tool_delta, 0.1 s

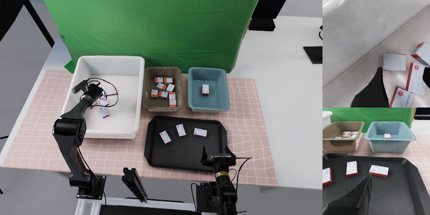R 260 890 298, 1 31 95, 100 -1 0, 100. L -389 935 600, -39 86 33, 66 0 75, 66. Camera 1029, 1 86 51, 100 -1 0

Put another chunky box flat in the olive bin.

R500500500500500500500 L497501537500500499499
